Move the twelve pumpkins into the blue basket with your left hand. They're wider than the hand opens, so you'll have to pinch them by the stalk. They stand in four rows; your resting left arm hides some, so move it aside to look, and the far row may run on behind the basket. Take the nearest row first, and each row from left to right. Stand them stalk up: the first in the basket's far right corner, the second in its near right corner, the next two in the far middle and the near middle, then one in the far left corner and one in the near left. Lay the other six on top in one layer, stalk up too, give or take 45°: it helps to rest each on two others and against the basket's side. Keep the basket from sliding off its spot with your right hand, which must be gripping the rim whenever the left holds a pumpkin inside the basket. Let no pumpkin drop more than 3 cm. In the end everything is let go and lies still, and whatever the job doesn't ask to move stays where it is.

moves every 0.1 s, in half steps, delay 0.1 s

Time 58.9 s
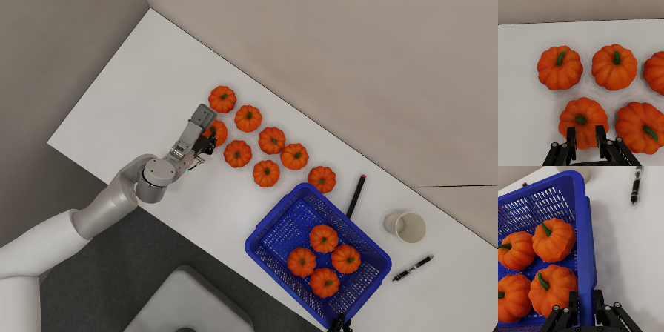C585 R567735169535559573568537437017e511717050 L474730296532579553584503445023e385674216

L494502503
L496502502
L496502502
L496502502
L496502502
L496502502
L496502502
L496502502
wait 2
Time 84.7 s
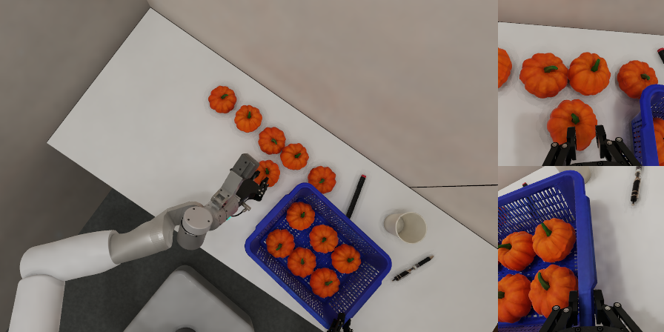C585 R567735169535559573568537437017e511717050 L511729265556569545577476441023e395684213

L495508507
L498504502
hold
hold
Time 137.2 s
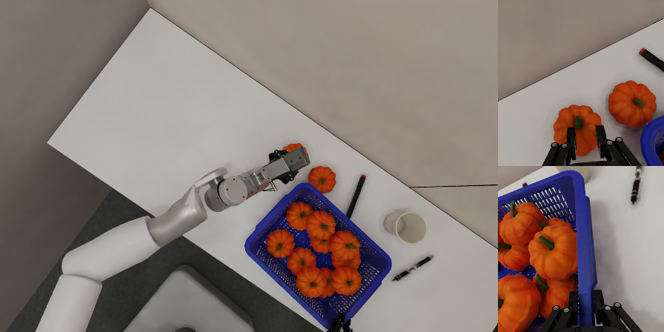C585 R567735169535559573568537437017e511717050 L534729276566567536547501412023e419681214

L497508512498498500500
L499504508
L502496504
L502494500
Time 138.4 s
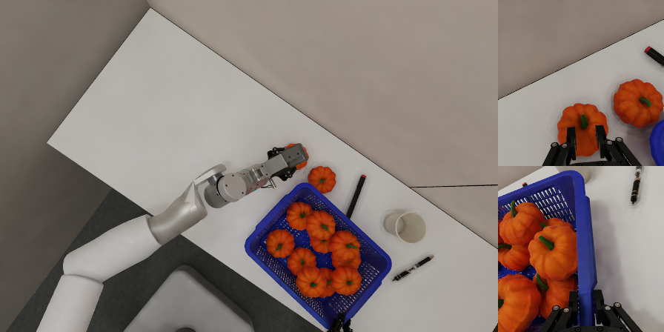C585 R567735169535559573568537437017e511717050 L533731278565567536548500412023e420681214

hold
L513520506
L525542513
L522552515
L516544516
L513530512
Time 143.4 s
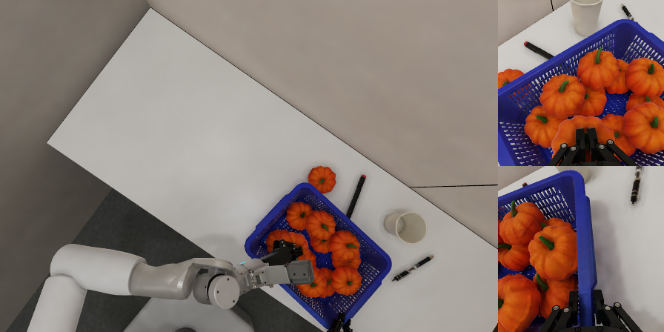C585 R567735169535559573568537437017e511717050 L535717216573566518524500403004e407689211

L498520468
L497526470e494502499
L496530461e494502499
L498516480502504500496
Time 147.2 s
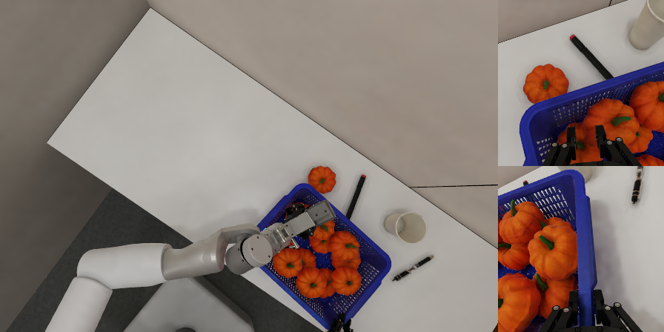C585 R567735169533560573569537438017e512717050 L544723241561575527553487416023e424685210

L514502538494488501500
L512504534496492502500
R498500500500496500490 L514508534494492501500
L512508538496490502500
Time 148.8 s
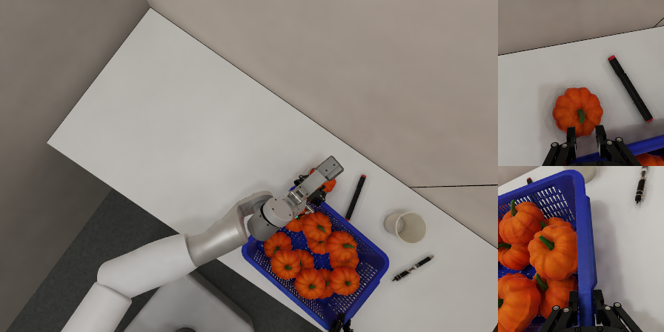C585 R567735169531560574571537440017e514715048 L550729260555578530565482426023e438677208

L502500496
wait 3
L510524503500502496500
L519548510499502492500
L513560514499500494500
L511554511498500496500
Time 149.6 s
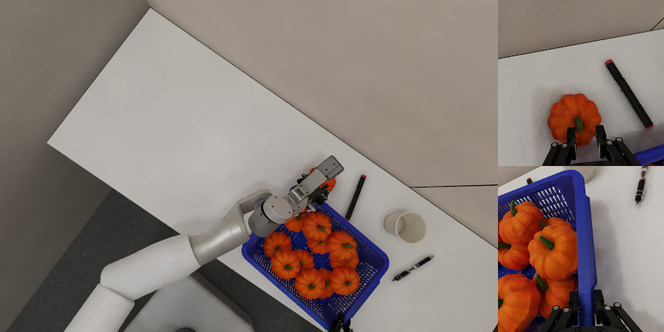C585 R567735169532560574571537440017e514715048 L553734261559575529563479425023e441677207

L509538507
L505526507
L505514507
L502510504
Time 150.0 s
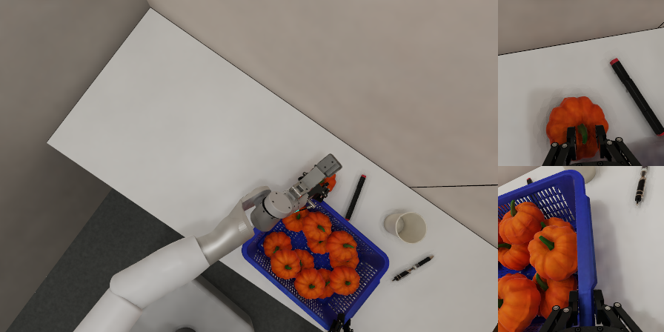C585 R567735169532560574571537440017e514715048 L555741262560575529563478425023e445676203

L500506502500500502476
L498504502500500502476
L498502500500500500488
L498502500500500500495
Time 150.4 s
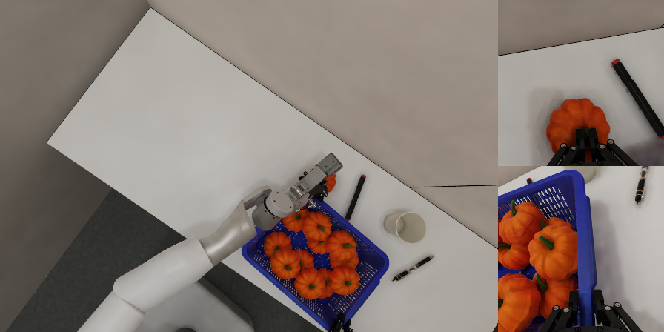C585 R567735169532560574571537440017e514715048 L556742262560575529563478425005e447675202

hold
hold
L498494500
L498484500
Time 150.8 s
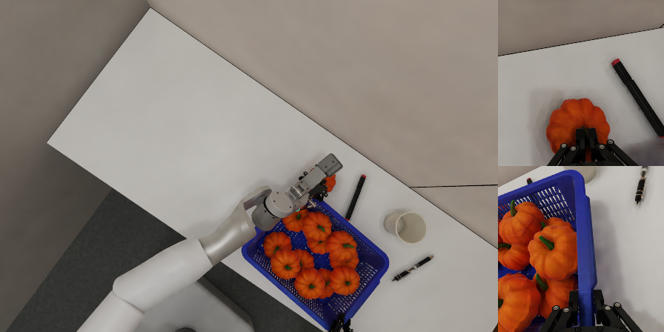C585 R567735169532560574571537440017e514715048 L556742262560575529563479425005e447675203

L500464500
L500450500
L502422500
L502406500
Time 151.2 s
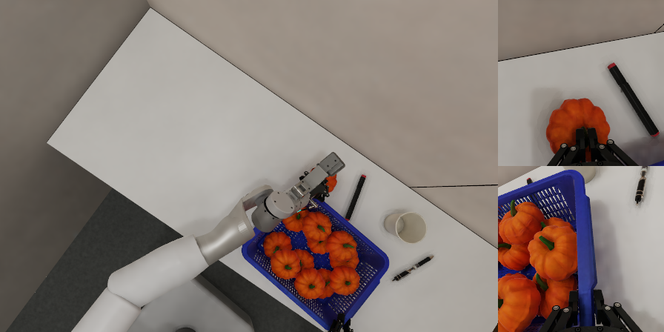C585 R567735169532560574571537440017e514715048 L555735262559575529563479426005e444675205

L499398494
L493402487
L490424483
L488442481
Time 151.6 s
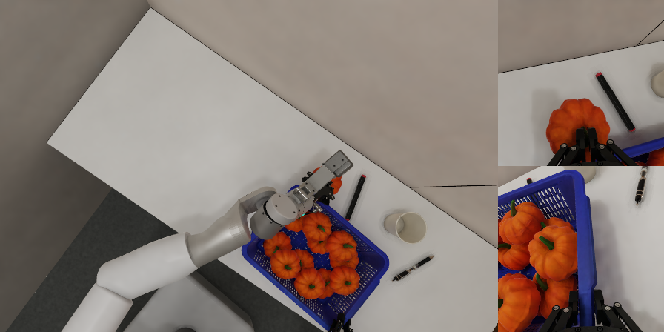C585 R567735169532560574571537440017e514715048 L554717260559575529563479426004e440672209

L489472487
L496492496
hold
hold
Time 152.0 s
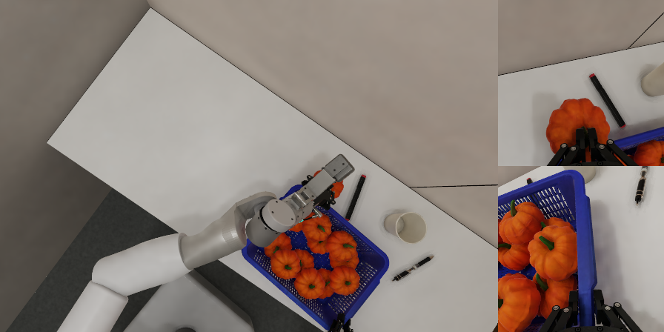C585 R567735169532560574571537440017e514715048 L552711258560575529563478425004e437673210

hold
L484494482
L472486465500504500496
L465488450500510498496
L460494445500510498496
L458502443500512498496
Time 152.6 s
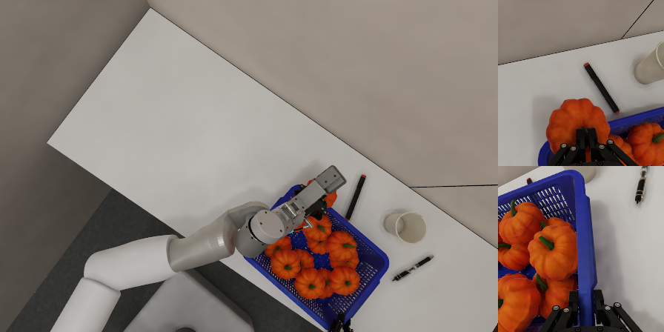C585 R567735169532560574571537440017e514715048 L546709251561575527560478423004e430677212

L460502443500514496496e436516513
L458506445500512498496e436510513
L456508447502512498496
L458512443502512498496
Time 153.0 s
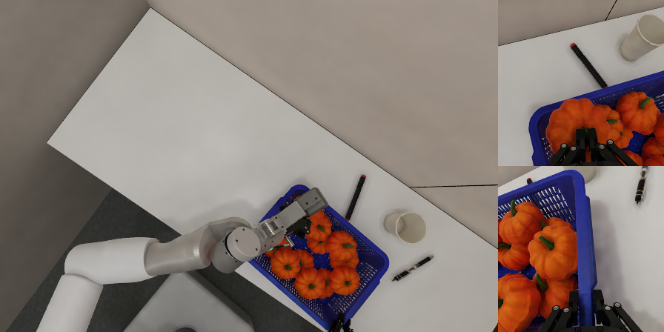C585 R567735169532560574571537440017e514715048 L538710240564573521553477418004e417682214

L458518447500512498496
L461528451500510498496
L463536458500508498496
L477526471e466500502
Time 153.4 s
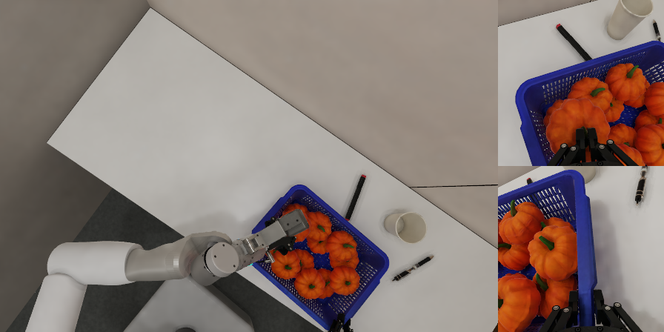C585 R567735169532560574571537440017e514715048 L530714230567572517546477414004e407685213

L485530486e476496501
L491534495
L491540493500502500496
L493526493
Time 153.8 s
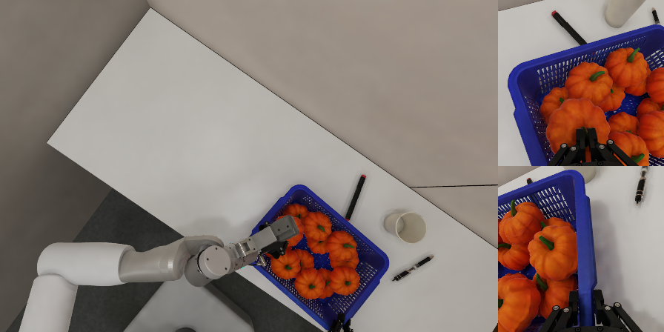C585 R567735169532560574571537440017e514715048 L527720227568572516545477414004e402686213

L494522497
L498520500
L498522500
L498518504
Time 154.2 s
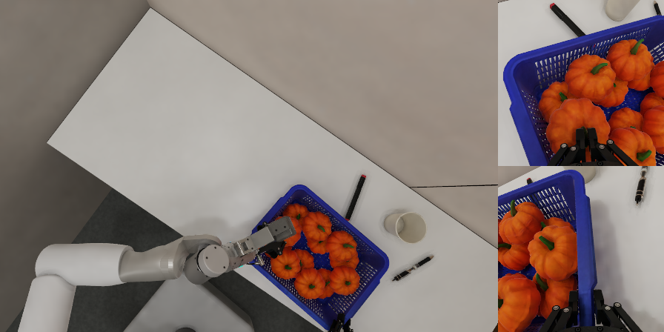C585 R567735169532560574571537440017e514715048 L526725227568572515544477413004e400687212

L498516502
L496516502
L498516502
L498514502
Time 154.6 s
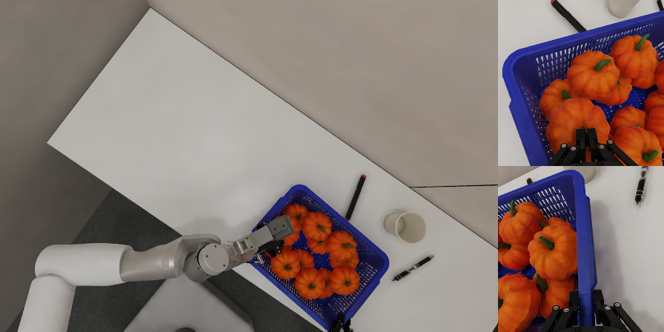C585 R567735169532560574571537440017e514715048 L526728227568572515544477413004e400688212

L498508502500500500520
L500504500500500500520
L500502502500500500515
hold
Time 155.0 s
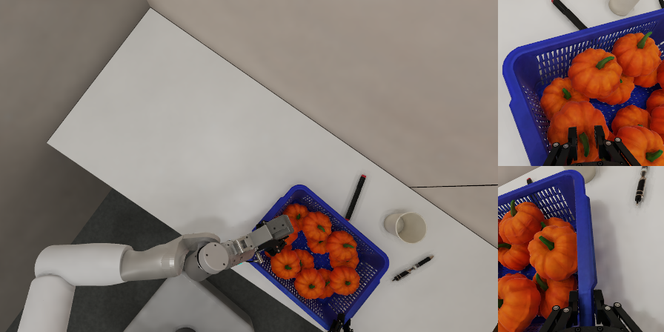C585 R567735169532560574571537440017e514715048 L525729227568572515544477413022e399688212

hold
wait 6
R500500500500500500527
R500500500500500500527
R500498500500500500522
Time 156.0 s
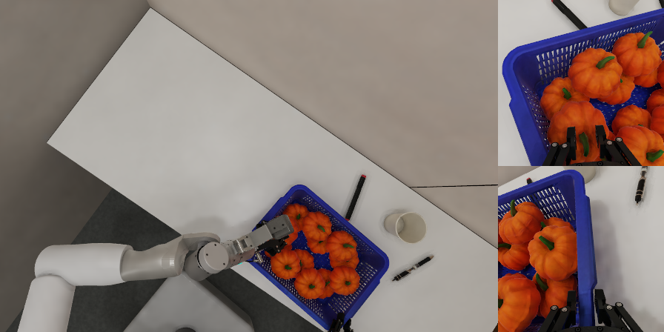C585 R567735169532560574571537440029e514715048 L525729227568572515544477413023e399688212

R500498500500500500506
hold
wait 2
R502484498 L500484500
R502472496 L500468500
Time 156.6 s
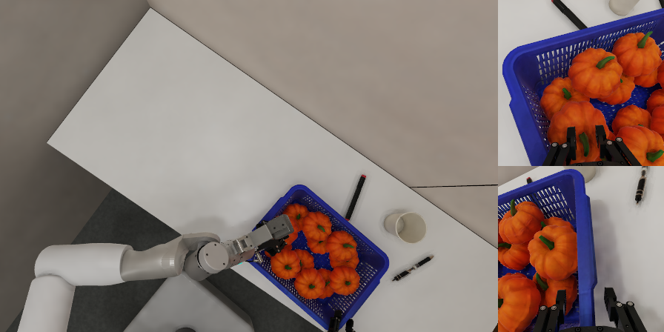C585 R567734169531560574571537440043e514715049 L525729227568572515544477413023e399688212

R504452486 L490438497504504500540
R502440478 L481422494508508501540
R502440468502500498529e513486477 L471424493512512499536
R498448462502500498529e516478462 L459436489516516502517
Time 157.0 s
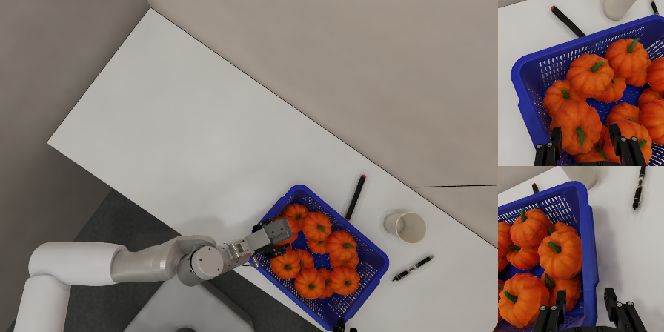C585 R566725166531560574571538440048e514715049 L522718227567572515541480411060e397684214

R501462460498500498519 L459450489514514504507
R498468466 L467456490510512501500
R500482480e511484475 L481476494504506500500e477474507
R503496492e514484481 L494490497e489482505
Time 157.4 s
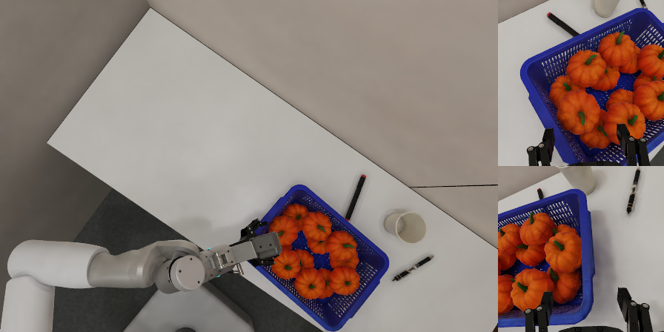C585 R566717159531560574571538440071e515713044 L515709225567572515534488407071e391679215

R502504496 L500498496
L501498494
L500498496
L500498496
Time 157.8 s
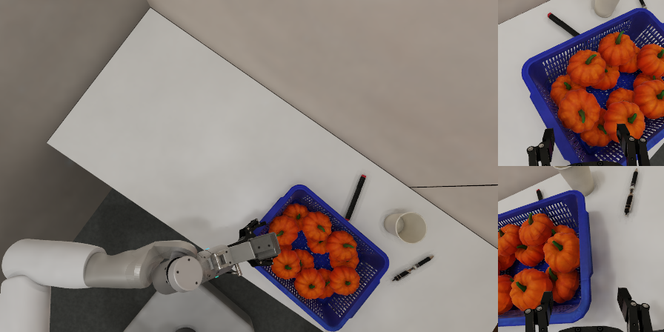C585 R566717159531560574571537440071e517711042 L514708225567572515534488407071e390677216

hold
hold
hold
hold
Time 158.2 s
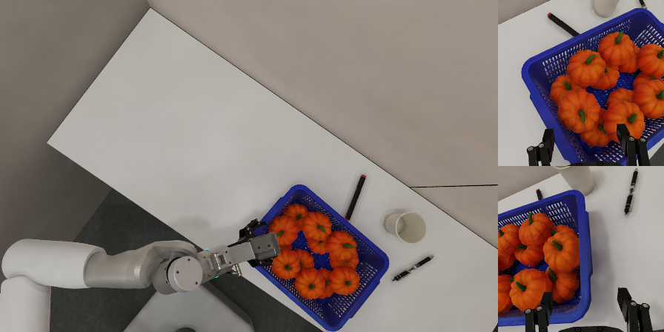C585 R566717159531560574571537440071e517711042 L514708225567572515534488407071e390677216

hold
hold
hold
hold
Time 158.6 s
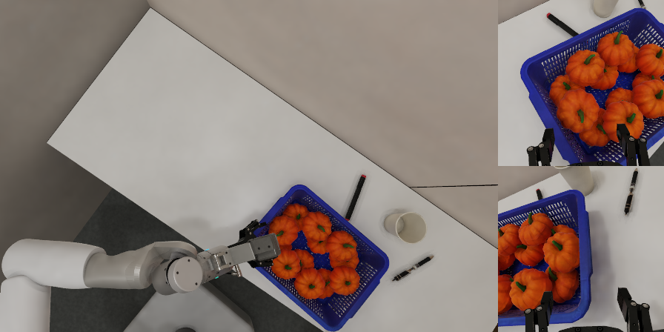C585 R566717159531560574571537440071e517711041 L514708225567572515533488407071e390677216

hold
hold
hold
hold
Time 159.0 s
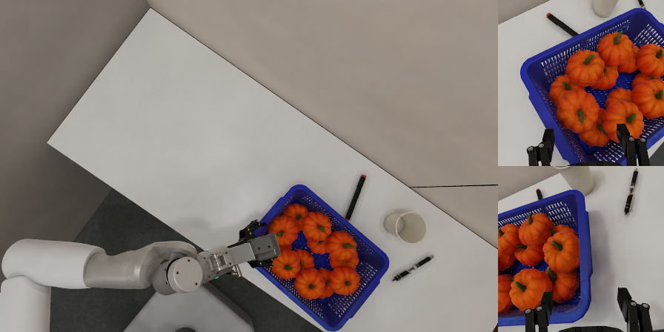C585 R566717159531560574571537440071e517711041 L514708225567572515533488407071e390677216

done
